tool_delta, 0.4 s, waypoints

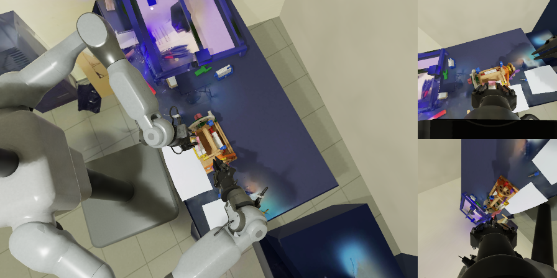R 27 1010 182, -29 62 73, -49 56 -67, 14. L -48 1111 282, 41 89 17, 21 9 -97, 27. Camera 1344, 0 97 25, 100 0 0

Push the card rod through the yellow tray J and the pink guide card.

R500500500500500500501 L507504513500490482473
